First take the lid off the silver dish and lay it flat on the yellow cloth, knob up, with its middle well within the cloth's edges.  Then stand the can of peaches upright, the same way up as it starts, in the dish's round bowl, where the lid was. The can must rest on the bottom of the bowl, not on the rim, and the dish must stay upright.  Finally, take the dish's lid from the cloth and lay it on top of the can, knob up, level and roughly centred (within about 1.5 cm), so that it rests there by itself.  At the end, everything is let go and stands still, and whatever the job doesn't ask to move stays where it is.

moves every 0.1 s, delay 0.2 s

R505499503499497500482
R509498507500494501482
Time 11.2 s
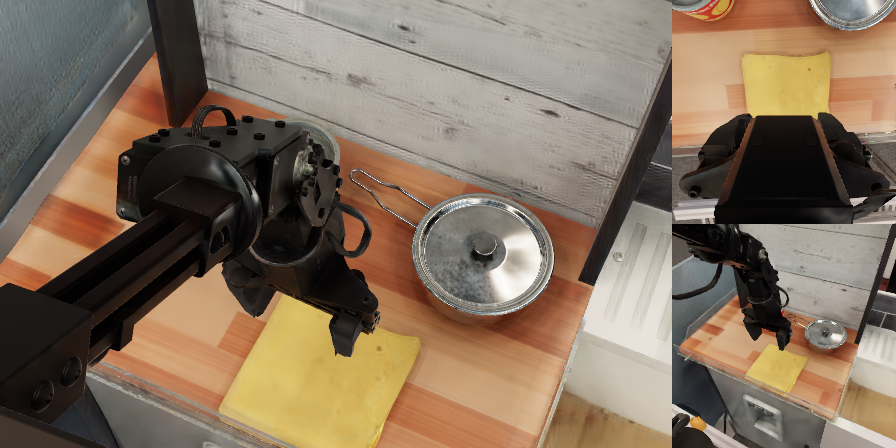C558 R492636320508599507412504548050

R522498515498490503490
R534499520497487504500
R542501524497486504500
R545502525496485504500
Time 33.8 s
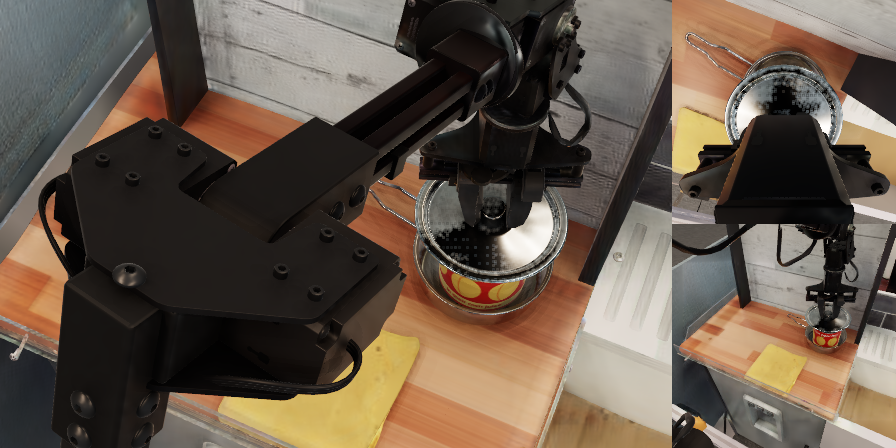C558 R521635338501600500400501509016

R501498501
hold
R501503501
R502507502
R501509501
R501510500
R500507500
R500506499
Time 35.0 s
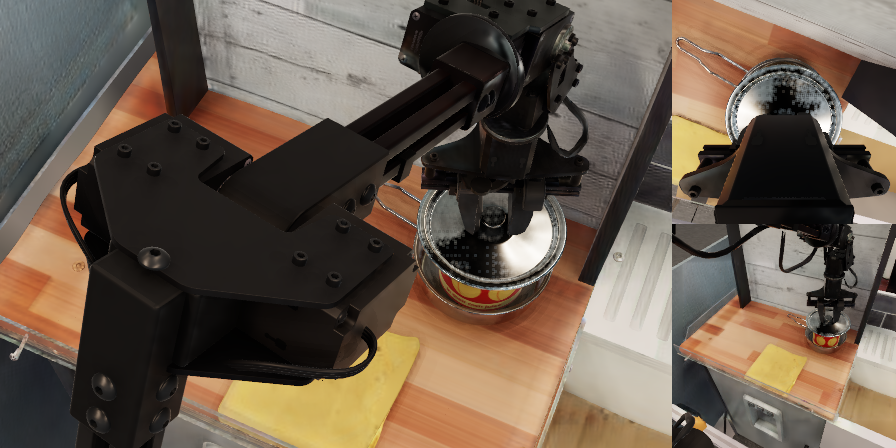C558 R522638339502600501400502508023

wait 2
R500492501
R501484502
R496470494
R491459489
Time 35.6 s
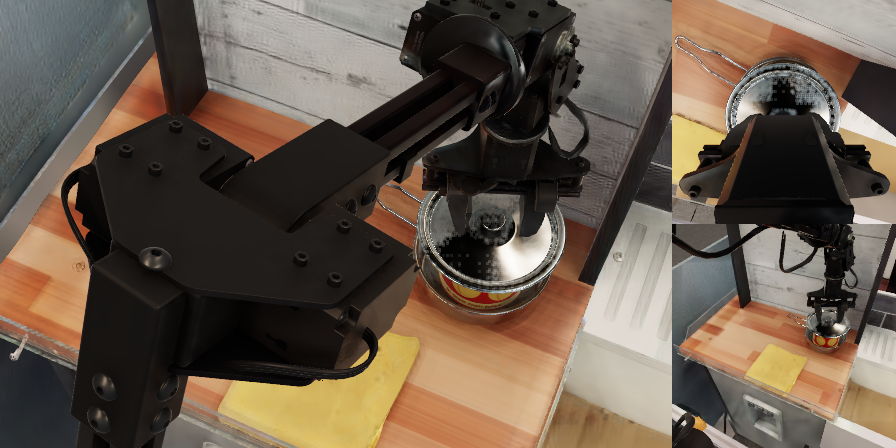C558 R522638338501600500400501508031

R485463482
R481476477
R484488480
R490493488
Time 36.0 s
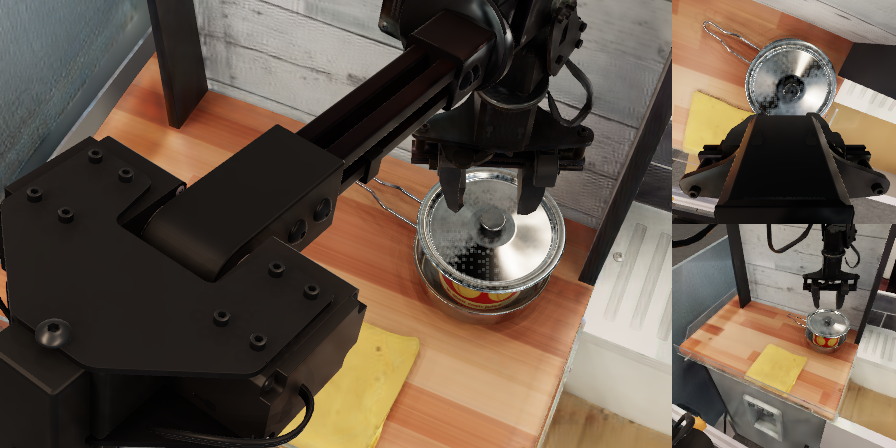C558 R519626333502600501400502509031

R495496495
R497497498
R499498500
R499498500
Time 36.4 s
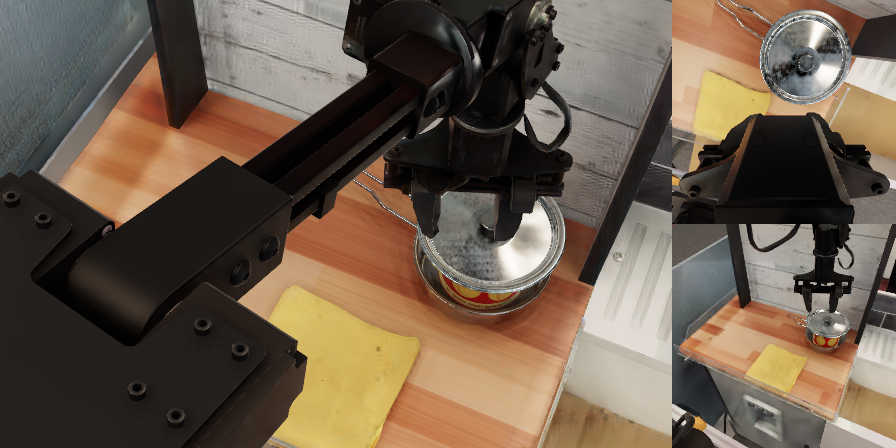C558 R515624329501600500400501509031

R499498500
R499498500
hold
hold
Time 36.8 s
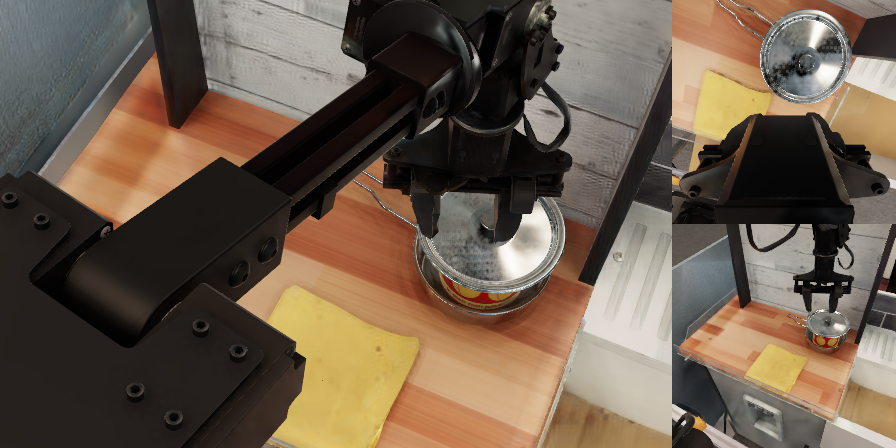C558 R515624329502600500400501509031

hold
hold
hold
hold
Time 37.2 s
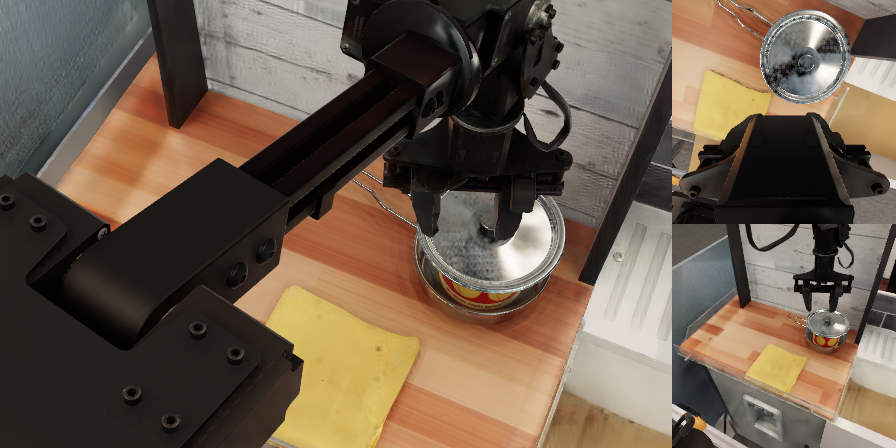C558 R515623329502600501400502509031

hold
hold
hold
hold
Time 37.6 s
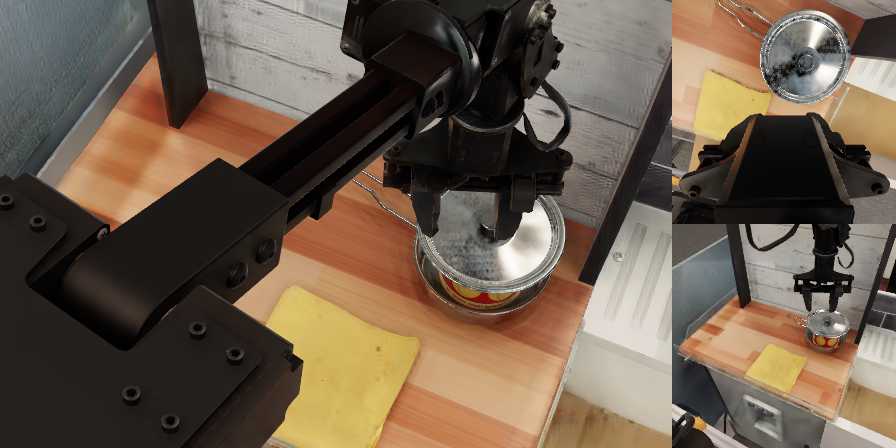C558 R515623329502600501400502509031

done
